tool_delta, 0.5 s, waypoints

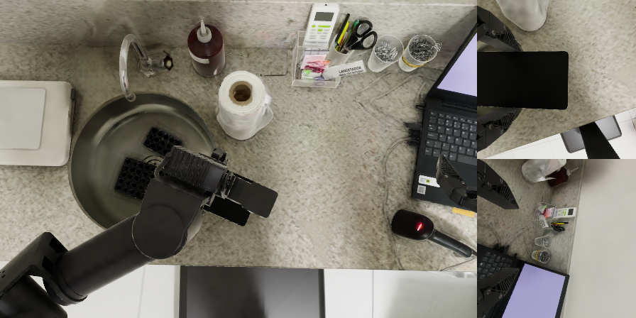R 391 682 146, -20 56 80, 97 -1 25, 103. L -60 848 87, 0 100 -1, -41 -1 -91, 95. Camera 1072, 0 98 17, 100 0 0

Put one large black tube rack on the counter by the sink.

L665417533501500539459
